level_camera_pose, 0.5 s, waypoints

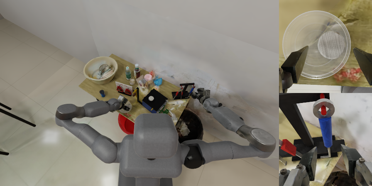R 485 1107 648, -6 69 72, 100 1 8, 41. L -141 1245 576, 23 91 36, 84 0 -54, 72. Camera 1292, -1 86 51, 100 1 0
R621777412494569572600501508041 L465811394523591536584500446072

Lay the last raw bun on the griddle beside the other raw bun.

R621777412494569572600501508042 L466817396523591536584500446072
